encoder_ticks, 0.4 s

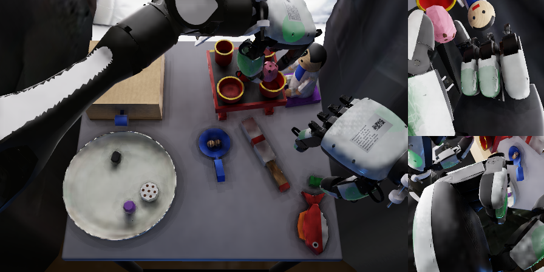R joints -58 -31 42 -5 54 -59, 364 -173 129, -20 69 -69, -76 -55 -33, 51, tips 36 108 76, 38 32 83, 11 74 12, 24 73 -4, 37 72 -19. L joints 3 -106 110 133 -36 -58, 520 -111 144, -50 -29 -82, 49 -87 1, 26, tips 50 -99 59, 49 -48 63, 29 -76 1, 46 -71 -7, 57 -73 -27. Camera 149 0 702, 41 0 -91, 0 -100 0
1387,1691,2525,1995,2661,1376,51,36,108,76,38,32,83,11,74,12,24,73,-4,37,72,-19,2077,838,3300,3558,1636,1391,26,50,-99,59,49,-48,63,29,-76,1,46,-71,-7,57,-73,-27

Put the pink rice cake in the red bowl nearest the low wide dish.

1387,1691,2525,1995,2661,1376,55,36,108,76,38,33,83,11,74,12,24,73,-4,37,72,-19,2083,798,3345,3567,1639,1385,15,50,-100,59,49,-48,63,29,-76,1,46,-71,-7,57,-73,-27
